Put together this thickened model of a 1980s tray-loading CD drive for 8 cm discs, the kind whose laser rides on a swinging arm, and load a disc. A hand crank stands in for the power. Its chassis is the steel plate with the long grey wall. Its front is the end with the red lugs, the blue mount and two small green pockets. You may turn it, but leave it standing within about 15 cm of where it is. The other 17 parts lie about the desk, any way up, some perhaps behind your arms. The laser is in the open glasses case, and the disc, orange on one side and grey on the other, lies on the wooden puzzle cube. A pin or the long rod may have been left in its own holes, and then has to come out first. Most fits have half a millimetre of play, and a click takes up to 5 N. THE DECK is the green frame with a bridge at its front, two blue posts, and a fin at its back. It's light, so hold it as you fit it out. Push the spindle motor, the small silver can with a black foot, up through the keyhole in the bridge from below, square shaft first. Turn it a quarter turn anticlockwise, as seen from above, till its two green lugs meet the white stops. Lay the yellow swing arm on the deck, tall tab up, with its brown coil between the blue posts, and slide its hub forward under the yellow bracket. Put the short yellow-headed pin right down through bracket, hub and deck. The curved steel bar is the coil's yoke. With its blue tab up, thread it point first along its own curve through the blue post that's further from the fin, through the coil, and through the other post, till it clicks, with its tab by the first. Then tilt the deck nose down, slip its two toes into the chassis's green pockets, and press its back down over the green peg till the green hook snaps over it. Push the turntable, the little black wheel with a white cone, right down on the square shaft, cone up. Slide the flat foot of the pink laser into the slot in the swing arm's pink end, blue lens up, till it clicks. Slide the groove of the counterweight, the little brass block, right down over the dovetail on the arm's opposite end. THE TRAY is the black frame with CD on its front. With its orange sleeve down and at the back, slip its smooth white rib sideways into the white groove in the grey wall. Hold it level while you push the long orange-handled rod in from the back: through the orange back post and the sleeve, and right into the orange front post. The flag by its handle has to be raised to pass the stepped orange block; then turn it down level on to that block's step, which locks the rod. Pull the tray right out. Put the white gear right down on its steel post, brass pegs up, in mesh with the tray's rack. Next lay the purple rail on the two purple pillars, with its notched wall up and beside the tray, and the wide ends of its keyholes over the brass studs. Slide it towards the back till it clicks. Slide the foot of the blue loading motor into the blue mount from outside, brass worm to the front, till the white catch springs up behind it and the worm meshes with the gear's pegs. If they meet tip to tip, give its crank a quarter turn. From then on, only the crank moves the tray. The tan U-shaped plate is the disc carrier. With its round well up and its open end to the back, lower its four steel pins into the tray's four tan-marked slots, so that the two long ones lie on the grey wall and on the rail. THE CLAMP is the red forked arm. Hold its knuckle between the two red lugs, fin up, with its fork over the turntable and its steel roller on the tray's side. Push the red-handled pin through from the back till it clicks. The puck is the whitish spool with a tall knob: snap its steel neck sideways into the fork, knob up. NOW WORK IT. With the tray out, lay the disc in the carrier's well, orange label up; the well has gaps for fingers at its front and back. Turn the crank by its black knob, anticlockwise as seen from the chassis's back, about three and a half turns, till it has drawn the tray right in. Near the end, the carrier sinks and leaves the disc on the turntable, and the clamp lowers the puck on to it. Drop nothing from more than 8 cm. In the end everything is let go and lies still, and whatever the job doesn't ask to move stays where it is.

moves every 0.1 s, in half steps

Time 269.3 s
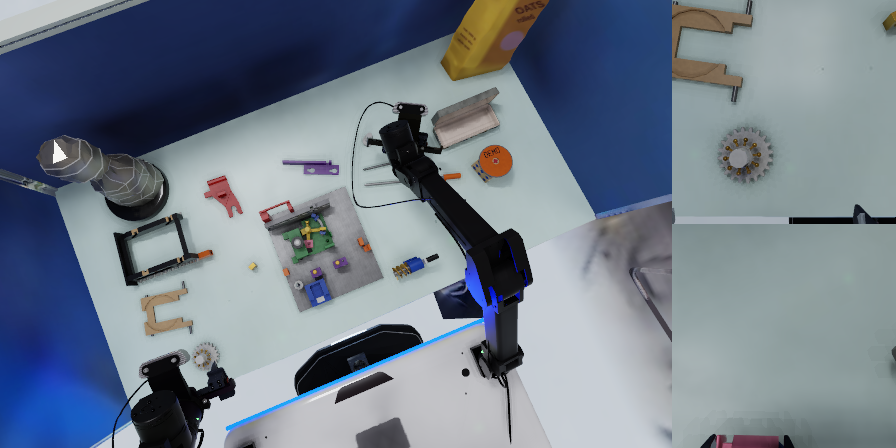C581 R542736345511573567599499485028 L434696212484588544594500535079

R474446451508502501490
R483468466507504498490
R486478464507504498490
R488482453507506498490
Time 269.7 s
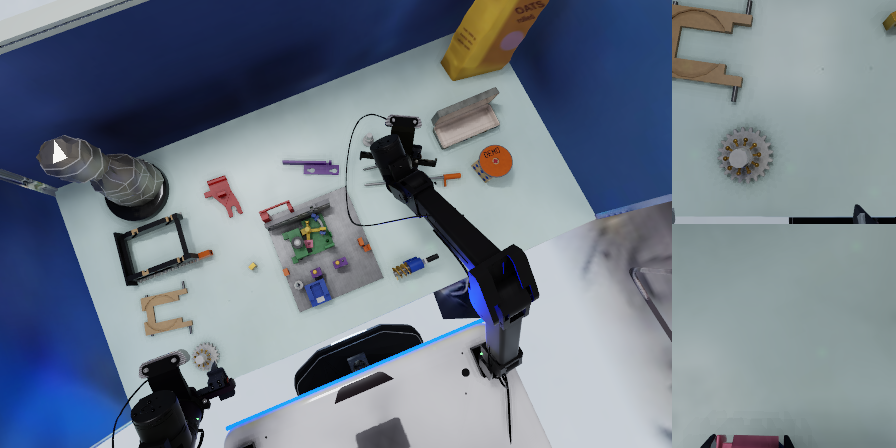C581 R538734335510574566599499486028 L434696212484588544594500535079

R477480444509506499490
R469478443510504502490
R475480443510506502490
R476480446510506502490
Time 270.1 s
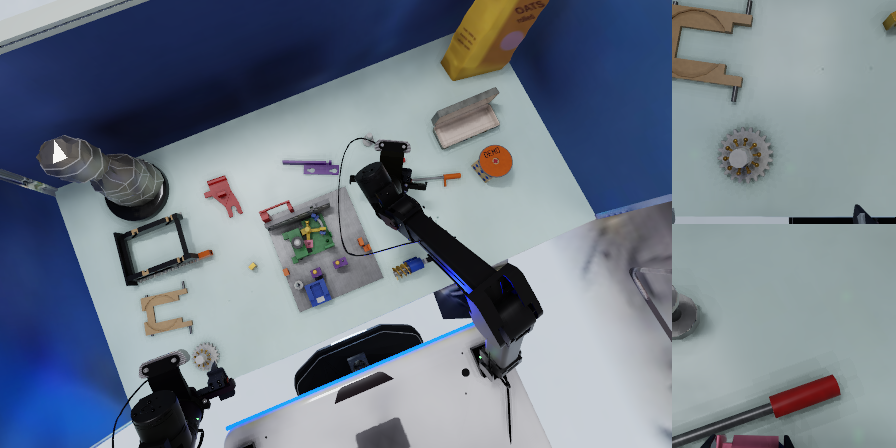C581 R531735321509574566599499487028 L434696212484588544594500535079

R476480446511506500490
R475484443509506499490
R479486449509506499490
R484492457508506501490
